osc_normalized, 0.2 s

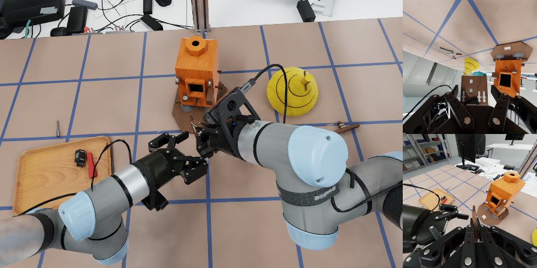R 432 0 256, 50 53 -68, 70 -71 -4, 11. L 413 9 218, 60 -71 -37, 68 69 -22, 84. Camera 166 -19 798, 42 4 -91, -3 -100 -5

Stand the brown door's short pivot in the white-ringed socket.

[0.000, 0.000, 0.000, 0.000, 0.000, 0.000, 1.00, 0.009, -0.011, -0.007, 0.000, 0.000, 0.000, -0.92]
